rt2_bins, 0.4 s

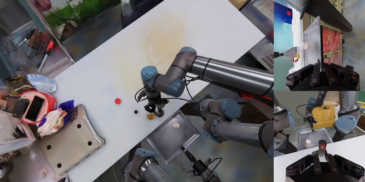R 242 -14 162, -60 18 -78, 26 96 1, 26. L -104 -13 -18, 80 1 -60, -60 0 -80, 7. Camera 332 78 904, 12 -10 -99, -62 -78 0

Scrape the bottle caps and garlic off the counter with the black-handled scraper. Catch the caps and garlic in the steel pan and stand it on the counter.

0 63 144 126 129 127 140 254 128 128 128 128 128 128 255
